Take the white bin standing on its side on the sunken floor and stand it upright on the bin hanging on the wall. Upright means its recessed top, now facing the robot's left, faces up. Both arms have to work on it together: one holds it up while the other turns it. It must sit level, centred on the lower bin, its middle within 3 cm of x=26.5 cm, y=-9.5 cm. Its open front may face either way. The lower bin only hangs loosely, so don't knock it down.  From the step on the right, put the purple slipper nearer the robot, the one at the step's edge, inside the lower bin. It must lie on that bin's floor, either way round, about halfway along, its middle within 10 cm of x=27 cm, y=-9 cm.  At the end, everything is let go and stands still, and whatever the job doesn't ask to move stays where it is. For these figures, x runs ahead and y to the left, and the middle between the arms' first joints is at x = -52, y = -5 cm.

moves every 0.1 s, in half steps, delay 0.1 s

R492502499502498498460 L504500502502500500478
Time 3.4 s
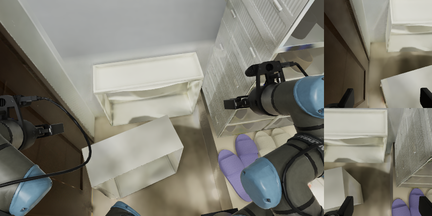C562 R561649335490586550598500519087 L410651312494588547599499515088

R484506497503496494460 L509502505502500502478
R461514496511490487460 L521502512506498503479
R447522493514486481474 L532504517509498505500
R423534491522480476488 L544506522514498505500
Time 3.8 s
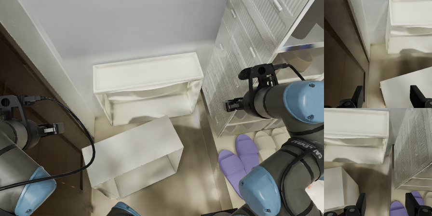C562 R557650335493585553597494523051 L412652313492587549599500515066

R411544492525476472500 L551508525517500506500
R393558492531472471500 L557510529519500506500
R387566490533470469500 L559510531519498506500
R374576484537468468500 L561512530521498506500
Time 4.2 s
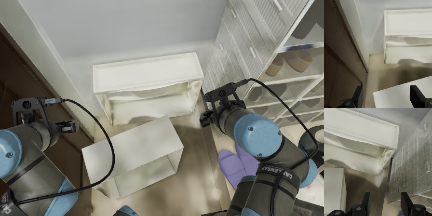C562 R540659333498575566590473534045 L421653318489581558599502516066

R369580478539466468500 L563512530523498506500
R369582470543464468500 L561512530523500506500
R374580465545462468500 L559512531523500506500
R382574459547462469500 L555512527522502504500
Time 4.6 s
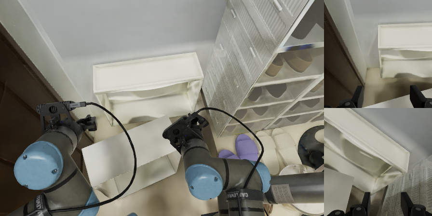C562 R516674329495557582573446542045 L433656324485571569598504517066

R387570454548462471500 L555512525522500504500
R399564451548464473500 L552510523520500502500
R405562449548462473500 L552510523520500502500
R415558448548462473500 L550510519520502502500
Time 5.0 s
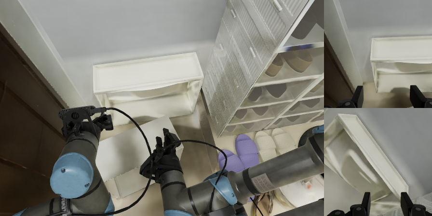C562 R497687321482532593551422536045 L442658328484561578598504517066

R419554445546460474500 L550508517520502502500
R425554445546458474500 L550508515520502502500
R426554443544456474500 L549508513520500500500
R430558442542456472500 L549508511522500500500
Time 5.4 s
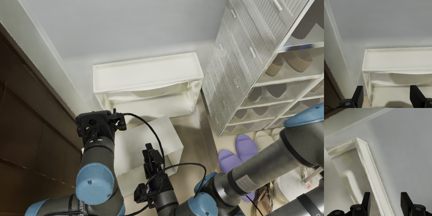C562 R482697311462509592529407521045 L451659332484550585599503517066

R430562440538456472500 L549508509520500500500
R441564445532460473500 L543508506518502500500
R451562450524464476500 L539508504516502501500
R469546465514474481500 L526504502512500501500
